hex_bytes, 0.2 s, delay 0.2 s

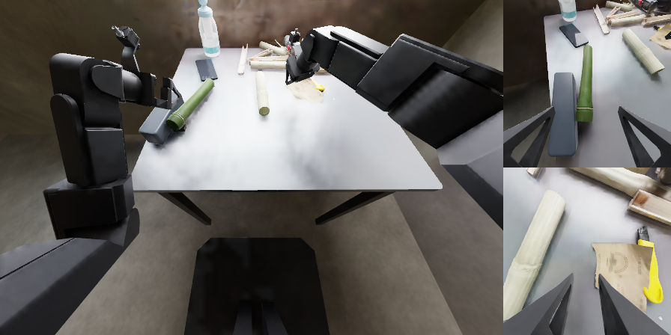R 156 333 583, -18 88 43, 92 -1 40, 37. L -247 259 386, 19 67 72, 97 0 -25, 99. Base. Camera 396, 0 86 50, 100 0 0

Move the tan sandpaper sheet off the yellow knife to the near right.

7E983D8008218117D69EF800800800800800800025800800800
